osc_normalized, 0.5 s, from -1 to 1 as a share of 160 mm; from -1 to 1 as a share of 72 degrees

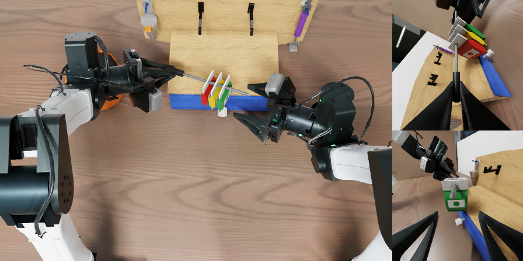R 365 -52 137, 42 89 -18, 90 -44 -5, 70. L 428 105 149, 31 -92 -25, -53 5 -85, 13. Camera 11 34 915, 35 2 -94, 1 -100 -2

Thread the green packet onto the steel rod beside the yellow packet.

[-0.041, -0.370, 0.192, 0.005, -0.016, 0.008, -0.55, 0.185, -0.074, 0.238, 0.142, 0.087, 0.242, 1.00]
